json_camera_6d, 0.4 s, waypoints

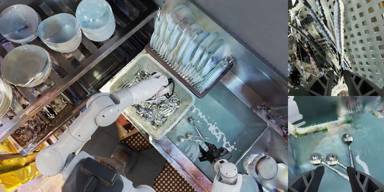R 353 297 1150, -24 -35 90, 92 -39 9, 36. L 113 -55 1193, 18 -2 98, 85 -49 -17, 15. Camera 1367, 0 -21 -98
{"right": {"position": [0.353, 0.297, 1.150], "rotation": [-0.321, -0.850, -0.418, 0.916, -0.391, 0.091], "gripper": 0.036}, "left": {"position": [0.113, -0.055, 1.193], "rotation": [-0.487, -0.871, 0.073, 0.855, -0.492, -0.166], "gripper": 0.015}}

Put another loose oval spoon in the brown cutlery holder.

{"right": {"position": [0.353, 0.297, 1.150], "rotation": [-0.322, -0.849, -0.419, 0.915, -0.392, 0.091], "gripper": 0.037}, "left": {"position": [0.116, -0.057, 1.203], "rotation": [-0.484, -0.872, 0.067, 0.856, -0.488, -0.169], "gripper": 0.000}}
